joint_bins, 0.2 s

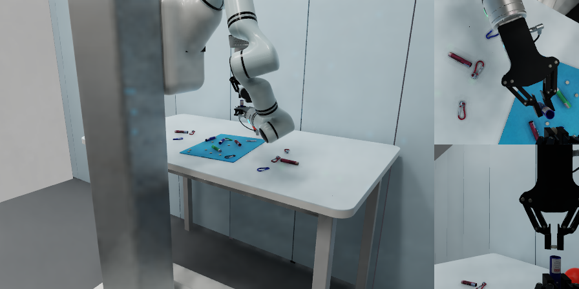R joints -14 111 -114 -48 -28 -74 25, 258 -105 174, 66 75 0, 75 -66 0, 12. L joints -103 -112 123 50 104 92 -102, 280 -89 219, 0 0 -100, -47 88 0, 8. Camera -765 -737 390, 78 57 -28, 59 -81 -1

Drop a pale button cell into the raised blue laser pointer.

128 128 128 128 128 128 128 0 128 128 128 129 128 128 128 0
